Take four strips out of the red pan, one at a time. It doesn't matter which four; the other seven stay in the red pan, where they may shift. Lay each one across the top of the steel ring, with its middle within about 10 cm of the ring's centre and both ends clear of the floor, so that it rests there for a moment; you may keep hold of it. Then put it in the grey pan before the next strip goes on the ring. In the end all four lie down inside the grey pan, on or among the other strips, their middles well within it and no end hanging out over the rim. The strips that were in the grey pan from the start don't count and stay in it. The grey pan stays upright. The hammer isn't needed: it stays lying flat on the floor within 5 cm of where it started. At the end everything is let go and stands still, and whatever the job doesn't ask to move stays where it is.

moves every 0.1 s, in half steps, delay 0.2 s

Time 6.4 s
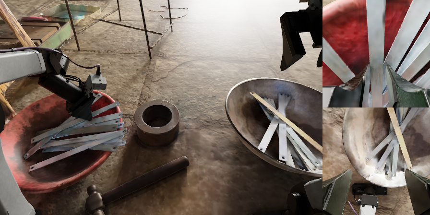C546 R582568346492587548599503511087 L432625362548585521539500408021

L499502499499500501480
L499502499500500500480
L497476500
L499448501
L501410501494500516490
L505386491486498531490
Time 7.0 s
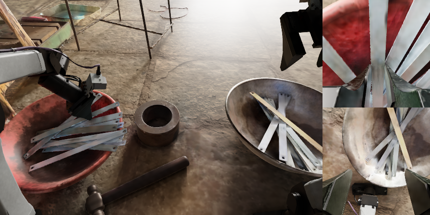C546 R582568346492587548599503511087 L432623363548585521538501408021

L531410480479476532490
L548450465470452527490
L570496458467422516490
L583504472474400511490
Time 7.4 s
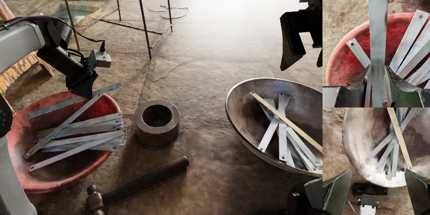C546 R582568346492587548599503511087 L438605369541588526538509408021

L596502492485386508490
L601500507493380507490
L597500520500374506490
L594500530503372505490
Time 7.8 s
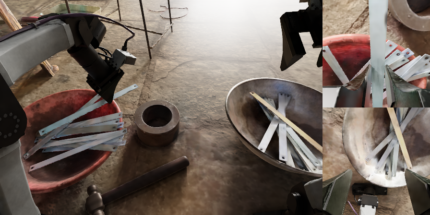C546 R582568346492587548599503511087 L459606362525594525572500431021

L580506531504374504490
L567510527506378505490
L560530516502406507490
L564546512500436508490
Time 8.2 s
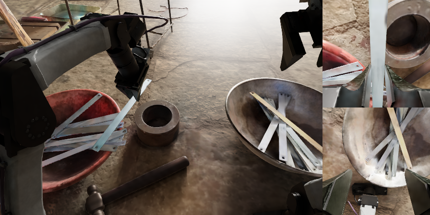C546 R582568346492587548599503511087 L476606366511593534595500469022

L547554507500460508490
L532552507502472510490
L503528508503480508490
L490508518507482507490
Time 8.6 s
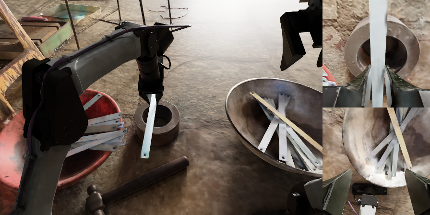C546 R582568346492587548599503511087 L490614366501594533600500494022

L486496519509486505490
L486494519510488506490
L486494519509490505490
L486496519509490505490
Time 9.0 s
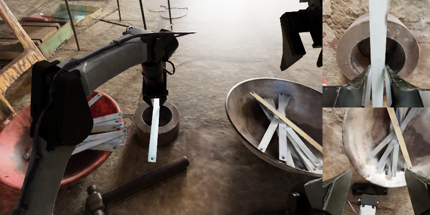C546 R582568346492587548599503511087 L491617365499595532600501498022

L488496516507492504490
L492498512504494504490
L493498507
L497500503
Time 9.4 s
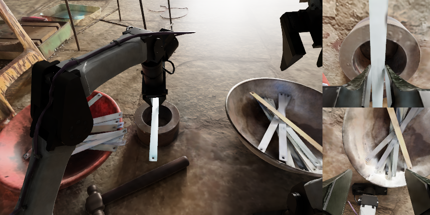C546 R582568346492587548599503511087 L490616367496594535600504502022

L496504499
L498504496
L498504496
L498504496
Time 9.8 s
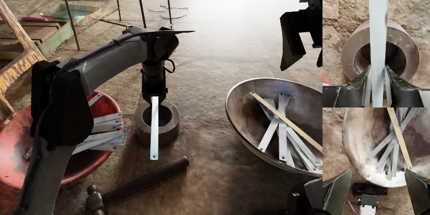C546 R582568346492587548599503511087 L490616368495593536600504503022

L498502496
L498502496
L498502496
L500502497
L500502497
L504520501500500500490
L510534506503500500490
R487506499 L510544506
R473512500 L509548508
R457520500501500501495 L508542509
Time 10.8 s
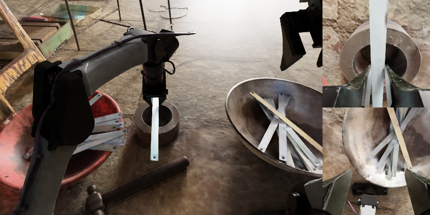C546 R582568346492587548599503511087 L490618368495593535600504503022

R449520500503502503495 L508538509
R442518499507506501493 L507530507506500500517
R433518500510508501500 L506524505506500500517
R426522501511510502494 L506516505504500498515
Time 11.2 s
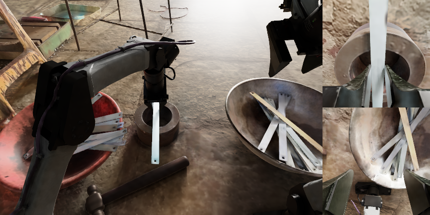C546 R574573345489589544599505514082 L490623368495593535600504503022

R427524504510512504500 L504512504
R425524509512514505493 L500486503
R424526510513514503495 L496462499
R421526510513514503493 L474422496503500500509
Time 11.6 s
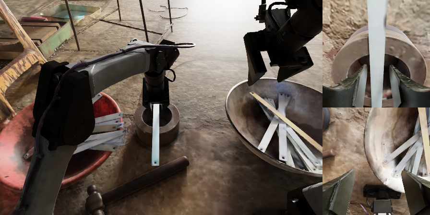C546 R561579344487589544599506516075 L490625369495593536600504503037

R421526510512514505495 L453386493503500500509
R421526513512516505493 L412394481507518501507
R421532513510516504495 L374404473514536502500
R417540515507514504493 L346426465520550499500
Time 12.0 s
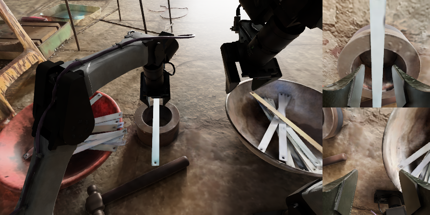C546 R547584343486588546598508516067 L489618370496593537600504502046

R417544515506514502495 L354440480528558493500
R417544518506514502493 L366460494533564490500
R416542516507514504500 L375474499535570491500
R417542515507514504493 L378476499535572491500
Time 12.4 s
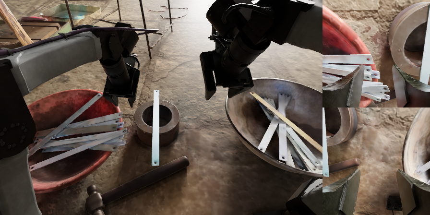C546 R533590343485587547599509514059 L461610362499592539599507487047

R416544513507512504500 L380472500536574492500
R416544513509512502494 L384474501539576492500
R416542513509512502500 L389482498539580492500
R417538515509510502500 L408498501532566494500
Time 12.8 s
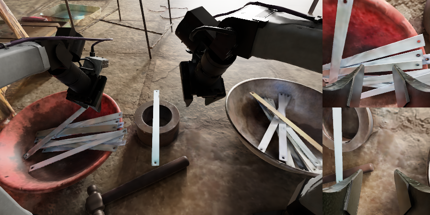C546 R517598343484586548599511513051 L433610359514588546592506461047

R419530516507510504500 L425510509527550494500
R422518519509510505500 L457516512522538496500
R425510519510510506500 L475524516518528495500
R436506518512508505500 L497524513511522494500
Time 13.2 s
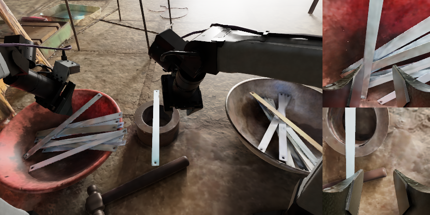C546 R507606342486587547599510512049 L415611358523584549584509446047

R446508516510508504500 L505516510509516492500
R454506515509508502500 L512506508508512494500
R460504515507506501500 L513502506510510495500
R471498514507506501500 L512502505508508494500
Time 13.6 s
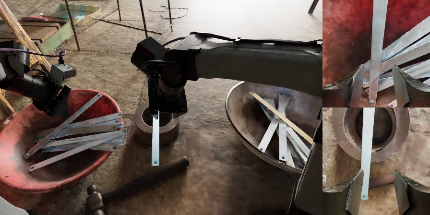C546 R497609343485586549599512510049 L413613359527583549579510440047

R484496512507506501500 L512502505508508494500
R491494510508506500500 L511500502507506495500
R491494510508504500500 L507498501505504497500
R491494510507504498500 L504494501
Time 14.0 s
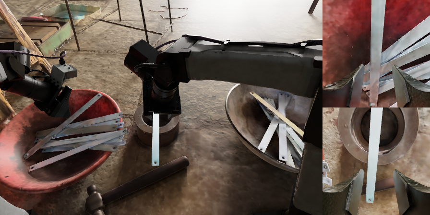C546 R494610343485586549599512510049 L414614360529582550578510438047

R492494509506504500500 L501492501
R493494507 L499492501
R499498504 L499492499
L499494499
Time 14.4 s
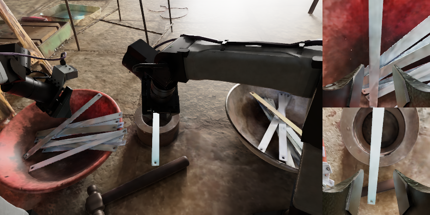C546 R493609344485585551599512509049 L414615360531580551577509437047

L499494499
L499494499
L499494499
L499496499
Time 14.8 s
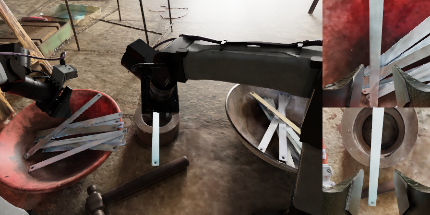C546 R493609345486584552599512508049 L414614360531580551577510437047

hold
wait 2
R497520513498502496500 L505516510496502499500
R492538527495504493500 L510530522491504498500
R488560543492506491500 L513546533487506497500
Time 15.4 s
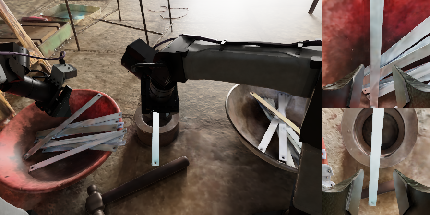C546 R493609345486584552599512508049 L414614360531580552577510437047

R490570553491508489500 L517556544484508497500
R497558548494508492500 L521554540487508497500
R504544541495508493500 L525544533489508498500
R507532531497506495500 L523536526491508498500
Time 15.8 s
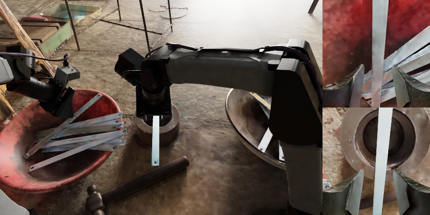C546 R489618350491587549600507506049 L414619363533582547577506436047

R507528528497506497500 L520534529491508498500
R511520521497504497500 L517528520493506499500
R514514518 L515524516493504499500
R509506514 L512516511
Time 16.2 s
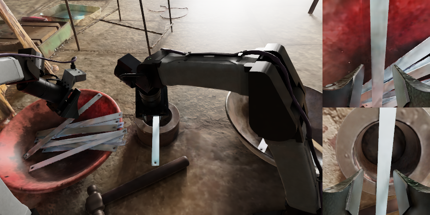C546 R488624353494588548600504504049 L416623366534583543575503434047

R508502512 L510516509
R508502509 L510516509
R508504509 L510516509
R508504509 L507514507
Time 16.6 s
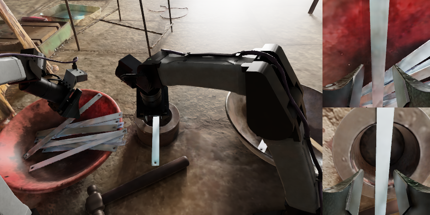C546 R489625354495588548600504503049 L417624367535583543575503434047

R505504507 L504510501
R501504501 L501504499
hold
hold
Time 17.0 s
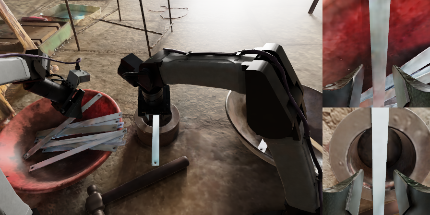C546 R490625356496588548600504501049 L418626368535584541574502433047

hold
hold
hold
R498502496
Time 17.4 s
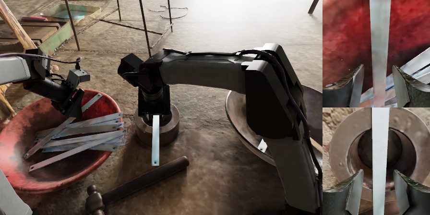C546 R490625356496588548600504502049 L418626368536584541574502433047

R500502497
R500502497
R500502497
R500502497499500499460 L499502499501500501460
R500504497499500499460 L499502499501500501460
R500504497499500499467 L499502499500500500470
R500504497499500499480 L499502499500500500478
R501504499499500499480 L499504499500500500478
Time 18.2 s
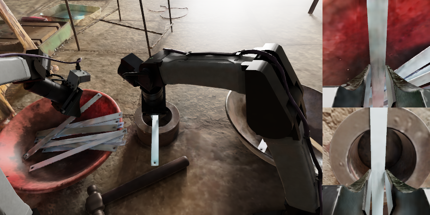C546 R490625356496588548600504502021 L418626368536584541574501433023

R501504499500502500479 L499502499500500500478
R501478499 L499486499
R500452500 L499470499
R511412502499502499490 L499450499496500504490
R523378502 L500430503494500510490
R575394494 L509424502490498515490
